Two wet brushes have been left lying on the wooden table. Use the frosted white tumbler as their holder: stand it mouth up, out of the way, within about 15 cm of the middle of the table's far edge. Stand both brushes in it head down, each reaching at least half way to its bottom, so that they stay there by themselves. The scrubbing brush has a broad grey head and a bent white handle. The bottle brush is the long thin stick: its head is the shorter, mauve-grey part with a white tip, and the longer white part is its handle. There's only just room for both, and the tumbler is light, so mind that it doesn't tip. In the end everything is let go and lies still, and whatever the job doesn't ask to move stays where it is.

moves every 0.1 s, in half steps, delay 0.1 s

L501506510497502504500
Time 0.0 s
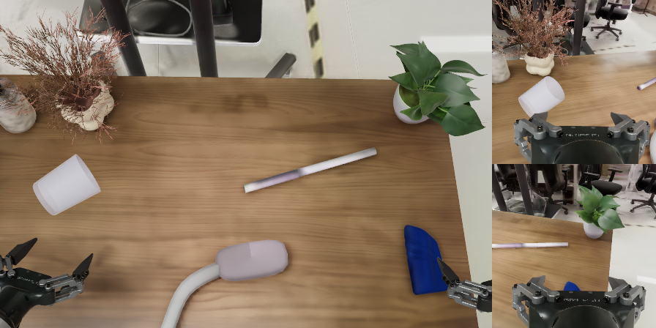C567 R592710306476557579596503527102e587669160 L427711304525559577596494474102e424661158

L499512520495502509500
L498522540489506519500e409508554
L502532557482510524500e350480586
L505518537490508515500
L501522535490508517500
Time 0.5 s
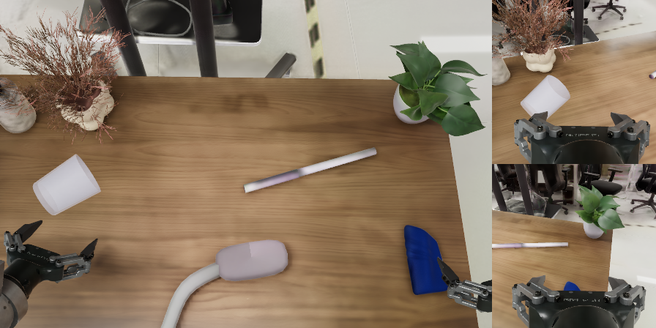C567 R592710306476557579596503527102e587669160 L427715313519568571595504470102e404659171

L497536548482508524500e323386648
L499524532487508518500e374406619
L497526524485508518500
L495530536480508525500
L491516547482512530500e430390692
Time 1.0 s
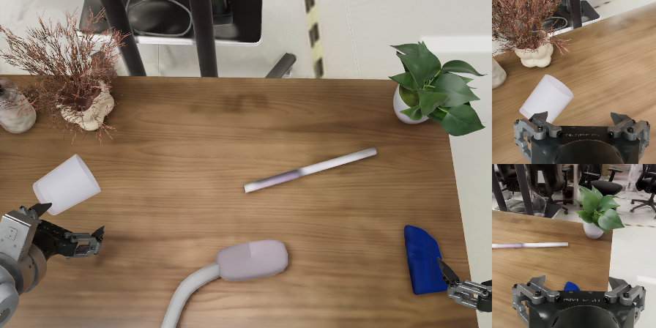C567 R592710306476557579596503527102e587669160 L427721320513578561592513464102e377642195

L489516535480512529500
L484510526480512529500
L482502524480512529500
L481498518480512529500
L481494518480512529500
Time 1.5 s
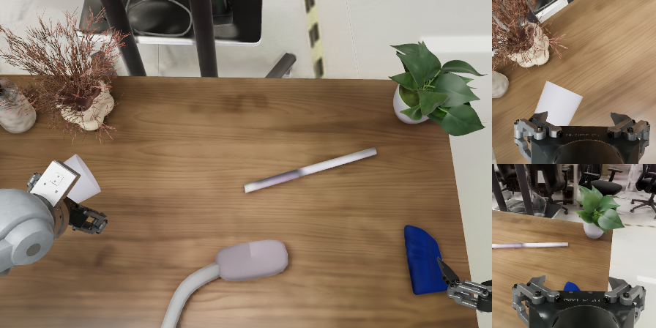C567 R592710306476557579596503527102e587669160 L425724329495590543581529449102e371611245

L480494515480510527500e576382632
L479492519480510527500e595388625
L479492517480512529500
L481492518482510526500
L488496510488506516500e588444565
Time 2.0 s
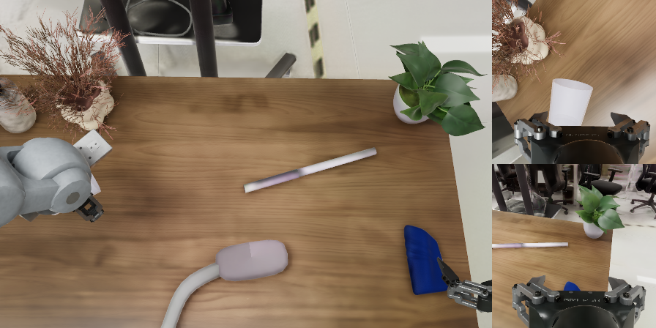C567 R592710306476557579596503527102e587669160 L421722333476593527567536435102e391584276

L486496512490506517500e587452555
L484496510487506518500
L488494512487506518500
L489496508488506514500e597468544
L490496511490506515500e594474538
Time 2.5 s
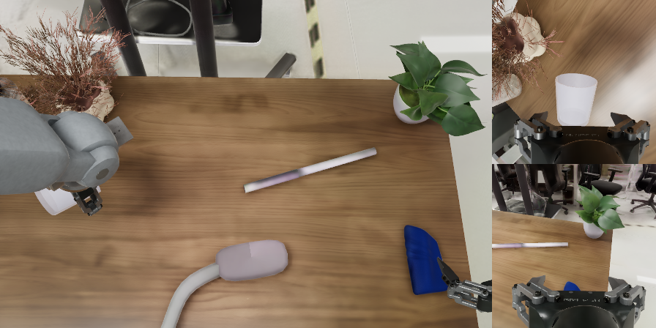C567 R592710306476557579596503527102e587669160 L419722335464592518558537427102e412574290

L489496506495502509500
L495500503
L496500499
hold
hold
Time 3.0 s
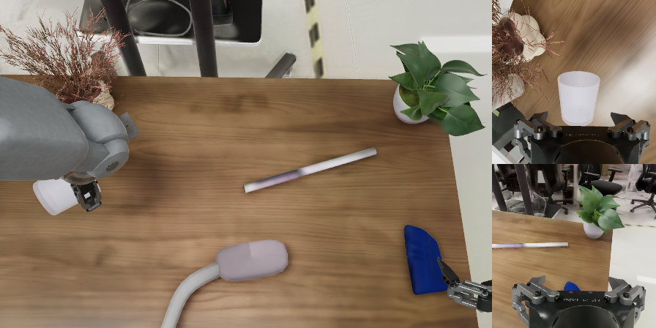C567 R592710306476557579596503527102e587669160 L418721336460590515554537425102e423572295

hold
L494512501
L490524503
L479544507e534520529
L472556510e545526537
L475540508
L481534507
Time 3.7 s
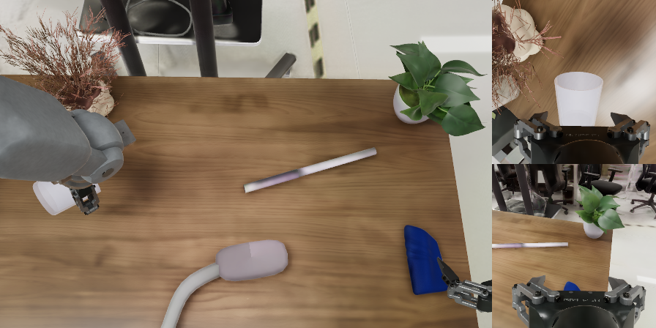C567 R592710306476557579596503527102e587669160 L414730337460590515554537424102e428576300

L486534510e533522523
L485534506e539520524
L485526506
L487522504
L493514503
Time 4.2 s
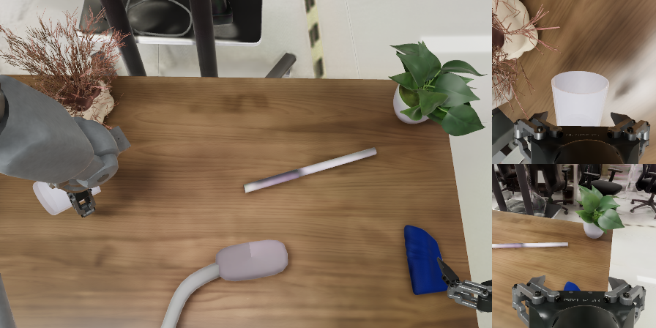C567 R592710306476557579596503527102e587669160 L411737338460590515554537425102e432581304

L493510505
L493510505e515506508
L493512503e517508509
L493512503
L494512501
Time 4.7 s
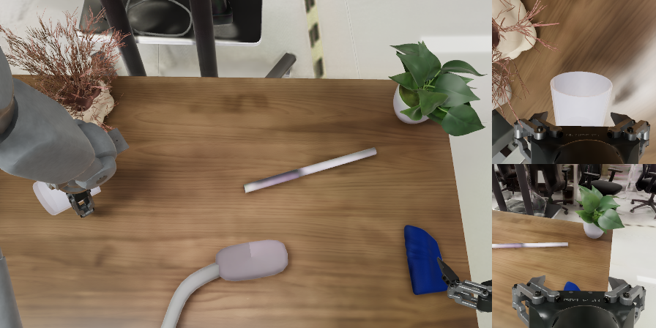C567 R592710306476557579596503527102e587669160 L410741339460590515554537425102e434584306

L496510501
L498504502500500500460
L498502502500500500460
L500500500502500500460
L500500500502500500460
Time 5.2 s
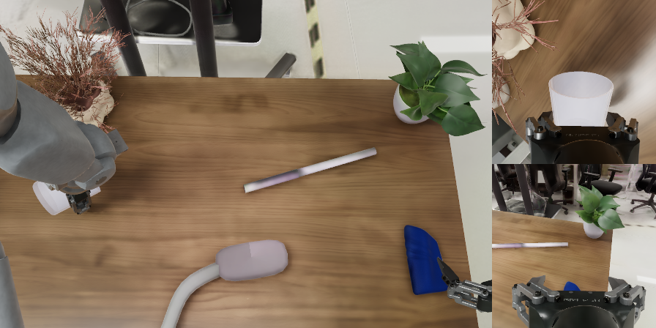C567 R592710306476557579596503527102e587669160 L409742340460590515554537425082e434586306

L500502498500500500460
L500500498500500500460
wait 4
L501488494
L503476490
L510458487502500498490
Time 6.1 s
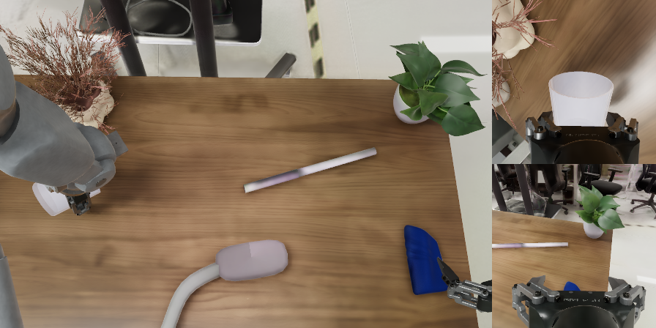C567 R592710306476557579596503527102e587669160 L409741339460590516554537425082e434584306

L517446482505502497490
L537460481514506490490
L555480484522510485490
L568492477527512482490
L576496481529514480490e448506484
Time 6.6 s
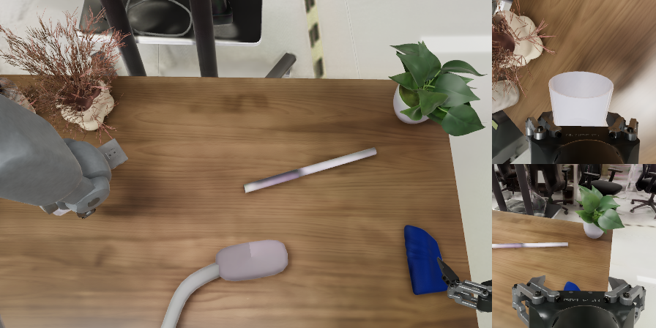C567 R592710306476557579596503527102e587669160 L416732337466590527554542427082e431575300

L577498485527514480490e445518488
L576500489525512477490
L574498503524510475490
L571500510522508473490
L567498526518508472490
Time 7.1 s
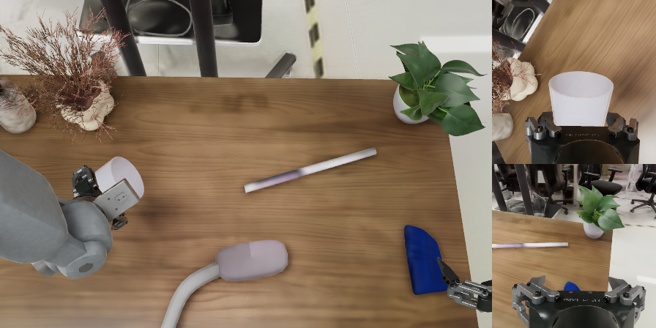C567 R592710306476557579596503527102e587669160 L437731336491583555556550434082e419580297

L562500533514508472490
L538498530511504481490e465526491
L533500535509502481490e461526488
L547498549510504473490
L537496550509504479490
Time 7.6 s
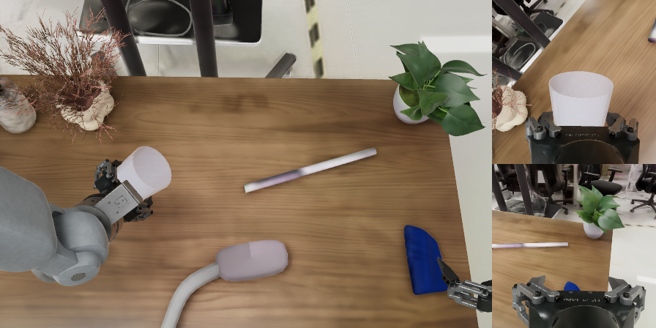C567 R592710306476557579596503527102e587669160 L449731342509577563563544436082e411586296

L533496551507502479490
L545496555508504473490
L537496554507504477490
L535498554507502477490e475538494
L544496561508504473490e472548496
